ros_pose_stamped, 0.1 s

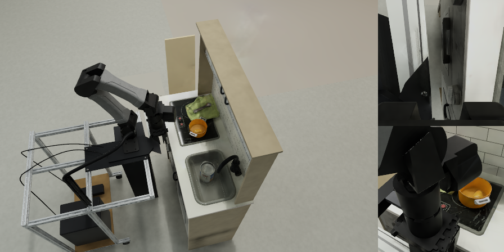R 142 -79 15, 9 5 -99, 100 -1 9, 15. Camera 103 -773 1135, 14 55 -82, 97 -23 0
pose: {position: {x: 0.1419, y: -0.0790, z: 0.0151}, orientation: {x: 0.710, y: 0.702, z: 0.050, w: 0.012}}
gripper: {position: 0.0152}

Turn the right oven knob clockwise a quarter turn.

pose: {position: {x: 0.1493, y: -0.0884, z: 0.0177}, orientation: {x: 0.706, y: 0.706, z: 0.044, w: 0.042}}
gripper: {position: 0.0158}
